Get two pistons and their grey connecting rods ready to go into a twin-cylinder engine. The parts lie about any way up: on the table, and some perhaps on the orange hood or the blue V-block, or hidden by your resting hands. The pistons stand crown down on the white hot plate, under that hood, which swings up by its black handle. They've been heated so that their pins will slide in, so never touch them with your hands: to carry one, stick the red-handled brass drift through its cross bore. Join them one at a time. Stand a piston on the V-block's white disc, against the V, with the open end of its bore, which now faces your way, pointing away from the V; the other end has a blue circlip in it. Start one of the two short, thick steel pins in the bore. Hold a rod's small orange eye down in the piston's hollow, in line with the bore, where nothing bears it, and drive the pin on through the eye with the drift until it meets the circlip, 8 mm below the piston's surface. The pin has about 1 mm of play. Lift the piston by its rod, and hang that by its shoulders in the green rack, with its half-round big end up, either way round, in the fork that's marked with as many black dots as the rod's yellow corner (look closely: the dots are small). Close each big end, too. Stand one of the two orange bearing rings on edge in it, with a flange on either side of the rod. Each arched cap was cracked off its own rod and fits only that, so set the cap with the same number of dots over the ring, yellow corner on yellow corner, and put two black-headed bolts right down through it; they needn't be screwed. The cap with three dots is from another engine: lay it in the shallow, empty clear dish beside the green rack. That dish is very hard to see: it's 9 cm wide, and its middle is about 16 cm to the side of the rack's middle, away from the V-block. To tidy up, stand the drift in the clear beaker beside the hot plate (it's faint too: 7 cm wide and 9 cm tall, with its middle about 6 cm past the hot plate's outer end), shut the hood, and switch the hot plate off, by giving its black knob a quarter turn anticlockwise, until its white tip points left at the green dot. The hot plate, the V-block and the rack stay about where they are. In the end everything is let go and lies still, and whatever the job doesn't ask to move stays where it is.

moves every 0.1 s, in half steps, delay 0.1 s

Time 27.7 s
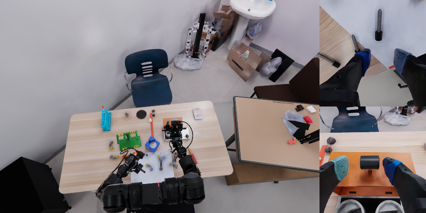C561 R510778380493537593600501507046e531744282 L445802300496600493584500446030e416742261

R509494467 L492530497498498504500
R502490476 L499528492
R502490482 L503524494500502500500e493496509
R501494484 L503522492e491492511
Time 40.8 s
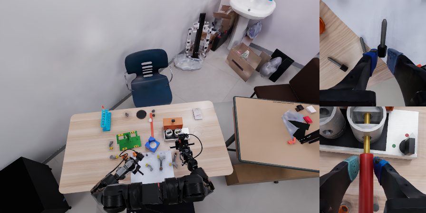C561 R521798349488571569599501516018e546743265 L442804300492599506579510440012e409738260

R502472450512484503490 L479494506530524507490
R502482434506480501490 L483496507528522506490
R502488454504486500490 L492498499518514504490
R500488456504484500490 L490496501520514504490
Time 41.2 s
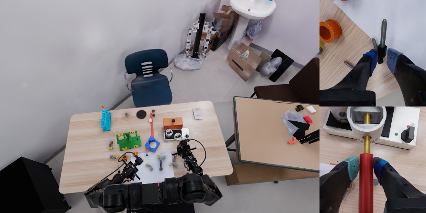C561 R522795338480568570596501527018e553738256 L438805302490596527569526432012e404734256

R496482449506478503490 L485494509528520506490
R488488449502472500490 L478498504527524508490
R480492458502468500490 L478498502527526508490
R468490481506466503490 L476498504523526510490
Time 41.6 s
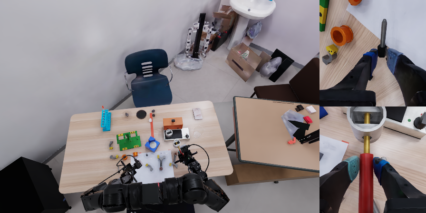C561 R521794328468568566590501543018e558733251 L435804304492588546557542430012e401730253

R462494493504466500490 L476500504519528512490
R453496504502466500490 L475498506519530512490
R449496514502466500490 L474500504515532511490
R440498519504468502490 L473500506515534513490
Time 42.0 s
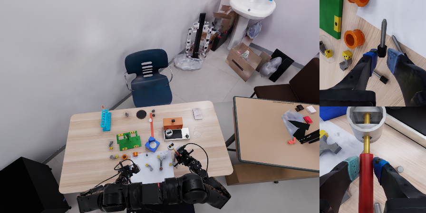C561 R513794326452568556577501564018e559733255 L430804305498580560538556427012e398726251

R434500522504472502490 L471496511515532513490
R428500524502474502490 L473498510513532513490
R425498528502474502490 L473498508513532513490
R450496522504484504490 L481496508509520509490e497494490
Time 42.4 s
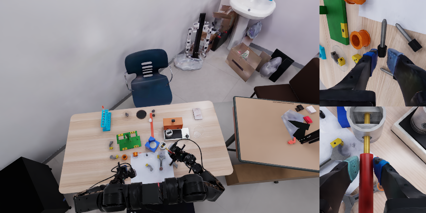C561 R500795329442568544561500579018e555737263 L426805305507575566515565425012e395723251

R454500522502488502490 L479496512507520511490e497494492
R446506521500486500490 L479496512507528513490
R450508522500492500490 L469498511505532516490
R466508521500498498490 L469496515502532518490
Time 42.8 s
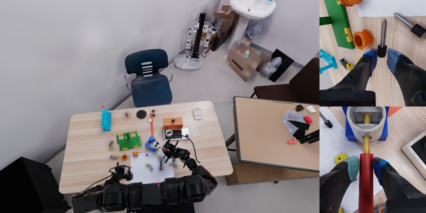C561 R490797333438569538553500585018e549741270 L422805306515573567496568427012e394721250

R481510514 L471494515498532520490
R485504511498500498490 L470492517496532520490
R489498507 L470494517494532520490
R492494505 L471496515492532519490
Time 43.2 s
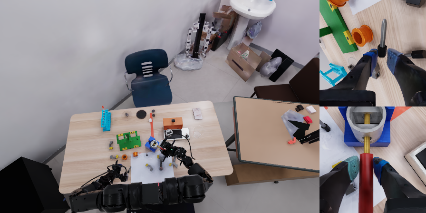C561 R487799335440571536552500586018e545742273 L417805307521578559470563429012e393718252

R494496501 L471496515492530519490
R494494501 L468494517492528521490
R494494501 L470494517488526521490
R494494501 L474494518486524521490
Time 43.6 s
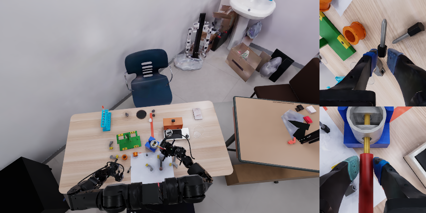C561 R487799335440572536552500586018e545742273 L411806308522586547446551433012e392716255

R494494501 L472494520484522523490
R494494501 L472494520482518523490
R496496502 L476492524480516522490e506514519
Re507494507 L478492524480516522490e510518521
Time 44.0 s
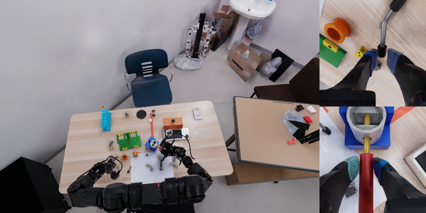C561 R486799335440571536552500586018e545742273 L405806308513595528429529435012e392715259

Re507494507 L478492526482514523490
L476494520480516524490
R506500503 L482506521484514519490
R506500503 L488516519491510513490
